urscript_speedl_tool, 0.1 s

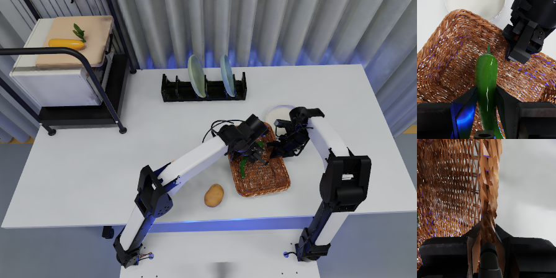R 231 860 431, -43 90 -8, 89 44 14, 9. L 141 795 423, 36 88 31, 67 -1 -74, 25. Camera 947, -2 86 51, 100 2 0

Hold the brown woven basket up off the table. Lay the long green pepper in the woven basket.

speedl(in_tool([0.000, 0.000, 0.000, 0.00, 0.00, 0.00]), a=5) # right
rq_move(255) # right
speedl(in_tool([0.000, 0.000, 0.000, 0.00, 0.00, 0.00]), a=5) # left
rq_move(255) # left
